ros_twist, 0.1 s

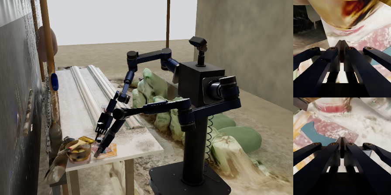R 679 -47 35, 51 33 -79, 56 -83 1, 0. L 712 127 30, 54 -17 -83, -31 -95 -1, 0. Base. Camera 881 1488 885, -32 -88 -34, -94 34 0

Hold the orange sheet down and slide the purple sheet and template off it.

right_twist: {linear: {x: 0.008, y: 0.004, z: -0.025}, angular: {x: 0.00, y: 0.00, z: 0.00}}
right_gripper: {position: 0.000}
left_twist: {linear: {x: -0.004, y: 0.004, z: -0.018}, angular: {x: 0.00, y: 0.00, z: 0.00}}
left_gripper: {position: 0.000}
cmd_vel: {linear: {x: 0.000, y: 0.000}, angular: {z: 0.00}}
